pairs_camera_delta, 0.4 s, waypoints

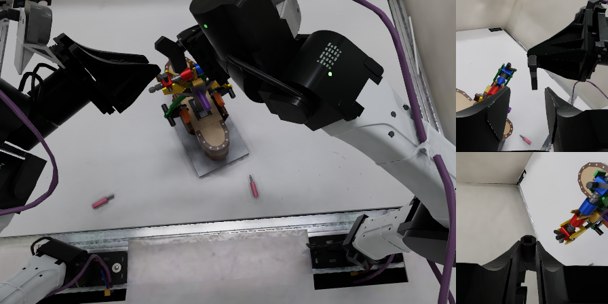R -54 -168 510, -35 -58 73, 48 56 67, 17. L -125 -129 500, 73 -66 16, 55 45 -70, 44. Camera 804, -1 -33 -94

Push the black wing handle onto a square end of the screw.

R: position x=-5 y=-18 z=-17 rotation rx=+2.5 ry=-3.2 rz=+3.5 grip=-17 | L: position x=+3 y=-5 z=-22 rotation rx=+3.3 ry=+0.9 rz=-0.1 grip=-1
